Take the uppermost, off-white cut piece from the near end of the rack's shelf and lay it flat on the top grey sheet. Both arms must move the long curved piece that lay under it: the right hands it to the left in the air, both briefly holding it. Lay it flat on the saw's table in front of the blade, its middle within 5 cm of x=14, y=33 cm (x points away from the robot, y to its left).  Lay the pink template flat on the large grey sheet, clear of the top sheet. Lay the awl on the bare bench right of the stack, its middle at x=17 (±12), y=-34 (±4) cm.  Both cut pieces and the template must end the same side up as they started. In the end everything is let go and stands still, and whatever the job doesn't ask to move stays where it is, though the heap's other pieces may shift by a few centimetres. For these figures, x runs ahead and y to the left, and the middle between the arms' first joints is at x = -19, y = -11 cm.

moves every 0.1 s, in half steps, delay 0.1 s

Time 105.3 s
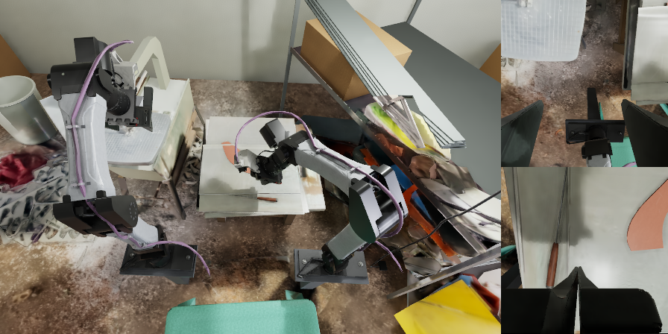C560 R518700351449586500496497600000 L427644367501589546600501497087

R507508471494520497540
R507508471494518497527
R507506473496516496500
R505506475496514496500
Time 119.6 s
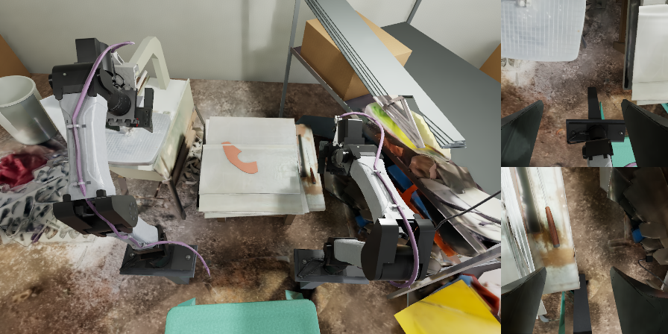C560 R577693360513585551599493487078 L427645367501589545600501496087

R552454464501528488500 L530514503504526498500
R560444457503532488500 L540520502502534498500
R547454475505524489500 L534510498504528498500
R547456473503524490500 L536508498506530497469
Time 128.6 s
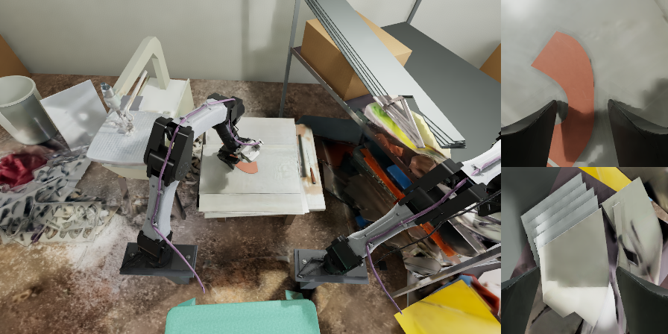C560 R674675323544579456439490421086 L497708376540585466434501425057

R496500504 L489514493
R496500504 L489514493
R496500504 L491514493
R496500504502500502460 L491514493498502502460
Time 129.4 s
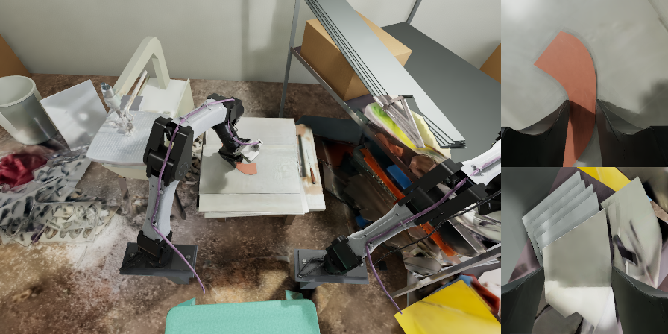C560 R673675323544578456439490421074 L496708376540585465434500425029

R501500506 L492512501500502502472
R500494504 L496506502
R500488502 L499500508
R502470504 L501484510
R508454503 L504466516
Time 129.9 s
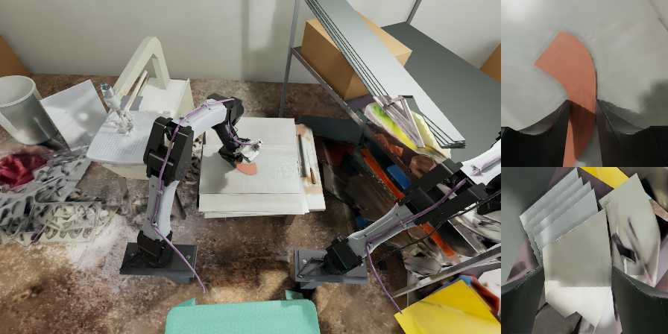C560 R672674322542580457439489422074 L496708376540584464434499425029

R517448504501500494490 L504452516
R521450504501500492490 L504442518508500499490
R521468504499500492490 L504460516508500499490
R518482502499500492490 L501474512506500499490
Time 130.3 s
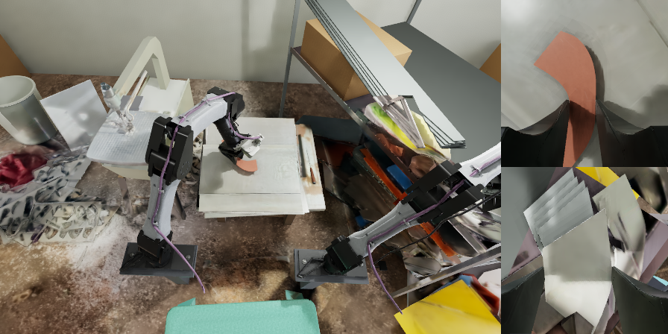C560 R671667323541581458439490421074 L497702376539584463434498425029

R516492500497500492490 L501482508
R514492498497500492490 L501484510
R514492498495500494490 L501486510506500499490
R514492496495500494490 L501486510
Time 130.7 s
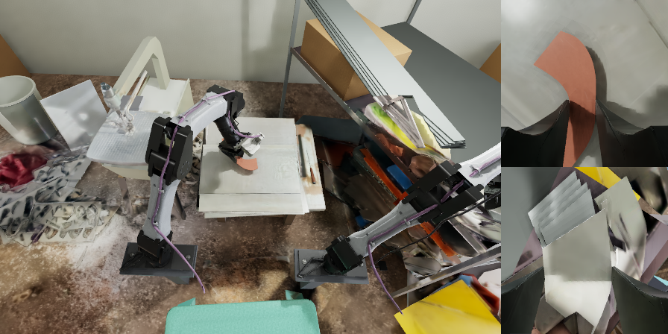C560 R672667323541581458439490421074 L497701377539584463434498425029

R514492496495500494490 L499490506
R509494495495500494490 L499492506
R508494495 L498494502
R504496496 L500494502
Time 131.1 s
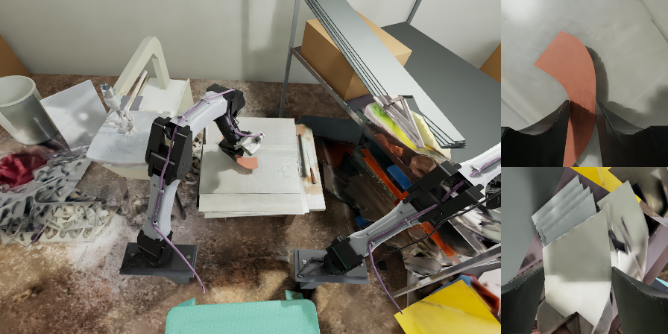C560 R673666323543580458439491421074 L497700378539585465434499425029

R500498496 L500494500
L500494500
L500496500
L500496500
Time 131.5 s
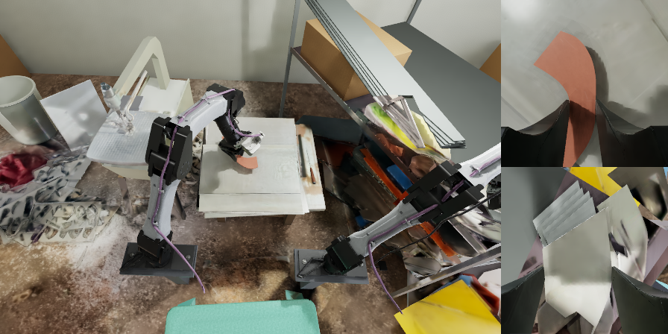C560 R674666323544579457438491422074 L497700378539585465434499425029

L500496500
L500496500
L500496500
L500496500
L500496500
R498496500 L500496500
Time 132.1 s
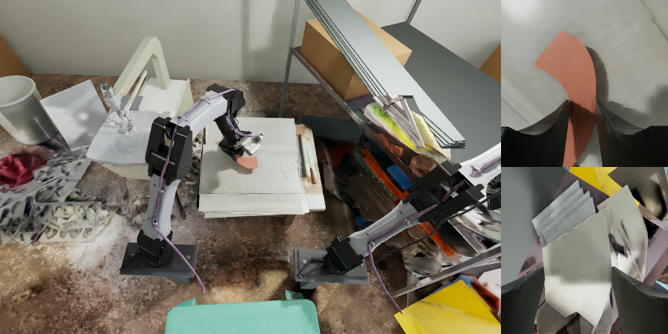C560 R673666323543579457439490421074 L497700378539585465434499425029

R498496500 L500496500
R498496500
R494482503500494498490 L501490508502494500490
R489470505500490496490 L502486516502488500490
R479444512497478492490 L506476532502476498490
R470420519495470489490 L509470545502468498490
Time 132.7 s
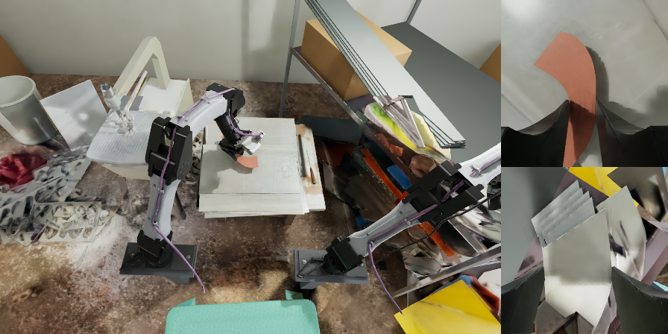C560 R673665323544579457441490420074 L497699378540585466435500424029

R472426519493470489490 L506476540500468498490
R470426519491468489490 L505486542496464498490
R468424518491466489490 L505496544494460499490
R468426518491468489490 L507498544494462499490
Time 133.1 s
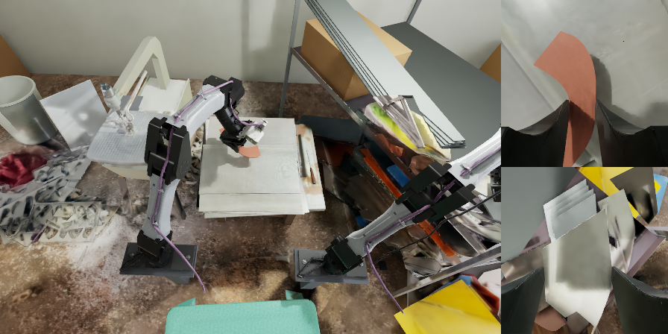C560 R668655326554575463454489412074 L499693385545586475447503415029

R458422519492466487490 L507510544490460499490
R450420520492464487490 L507518547490456499490
R452430517493466489490 L507526546488460499490
R441448513491466495490 L503536542484458502490
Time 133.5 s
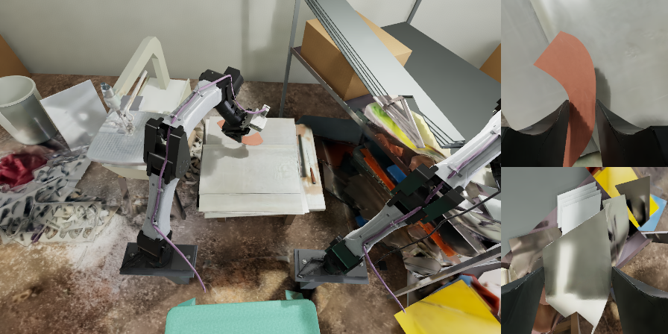C560 R661644329565571471470489405074 L500689392551585487464508407029

R433464511490466497490 L503542548486456502490
R437474513490470499490 L503542544486460502490
R431482510492470501490 L499546546486458504490
R426492504494470501490 L500548552488456503490
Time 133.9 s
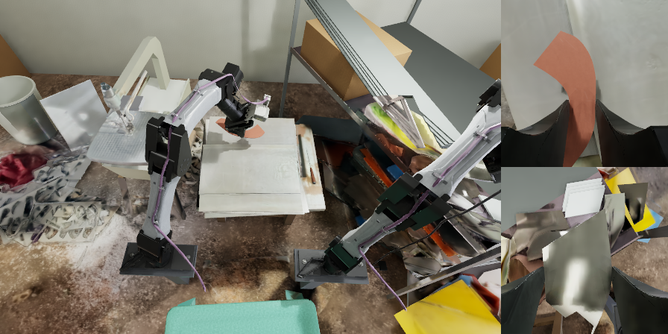C560 R650637330571568480486486402074 L502690398554584496482507402029

R430498506494474503490 L497550549488458503490
R426504504498474502490 L495554545489458505490
R424516506498476504490 L495556547489458505490
R428522506499478506490 L495558543489462505490
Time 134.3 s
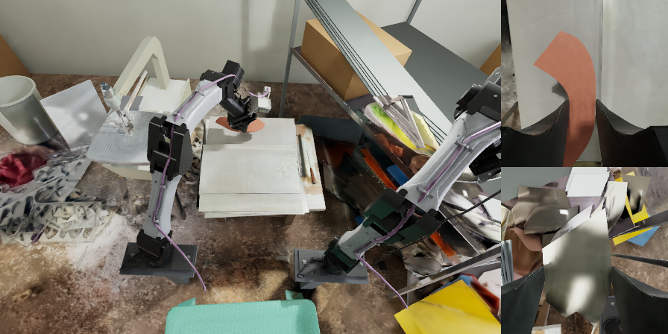C560 R638636329573567489500483401074 L503691406555583507501507400029

R429524510503478506490 L494568535489468505490
R427532512503480506490 L493572531489472505490
R431532514505482506490 L492572521489478505490
R434536517507484505490 L489582509487484506490
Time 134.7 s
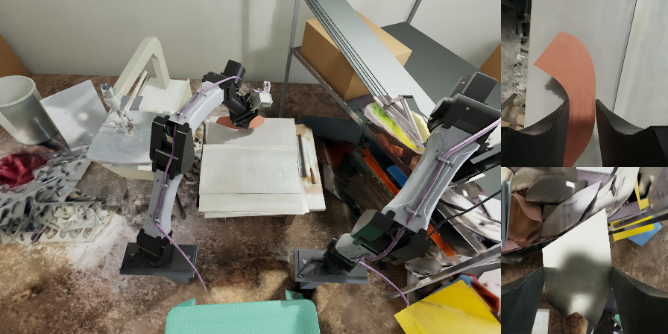C560 R625640329573569497513482403074 L504694411554583515515508401029

R432540520507486505490 L486590502487490506490
R436538521505488506490 L485592496485492508490
R438538523505492506490 L485584496487494508490
R436542523505492506490 L486578498487494508490
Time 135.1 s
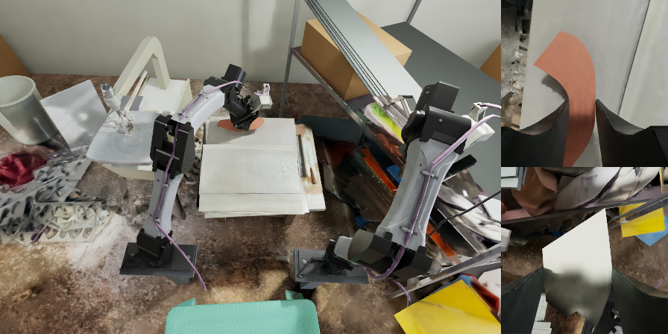C560 R614646331571570507525484405074 L504698412554582516519507402029

R436544523505492506490 L485576496487496508490
R434544525504494504490 L485574496487496508490
R435544527504496504490 L485572496489496505490
R433544530506496503490 L487570495489496505490
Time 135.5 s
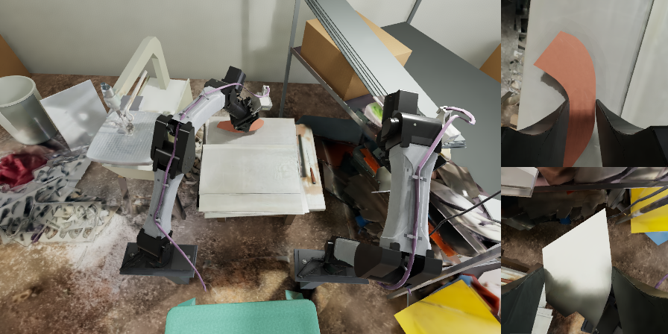C560 R602653334568572513535485408074 L504700413554583516519507402029

R456532521506500503490 L485566494487496508490
R456532523506500503490 L487558495489496505490
R447536528504498504490 L487558495489496505490
R435544533502494504490 L487558495489496505490
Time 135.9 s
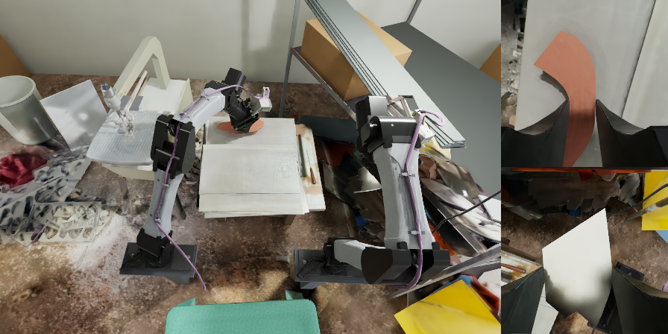C560 R593659338565573519540487409074 L504702413554583516519507402029

R453536527 L487558495489496505490
R453538527500500504490 L487550495489496505490
R445540532500498504490 L492532497492498505490
R434548540500494504490 L496512500
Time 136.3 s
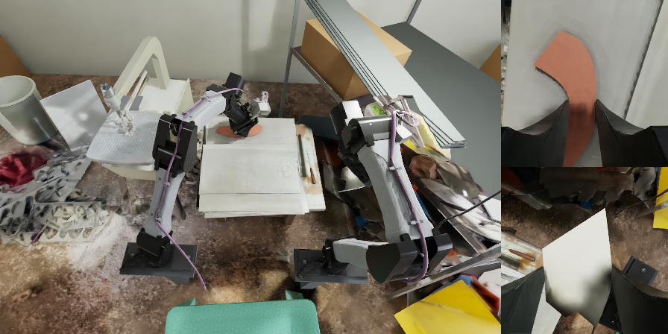C560 R584664342562575523546489412074 L503708412552584513520503402029

R449540532
R449540530500498504490
R441542533500496504490
R432550538498492504490
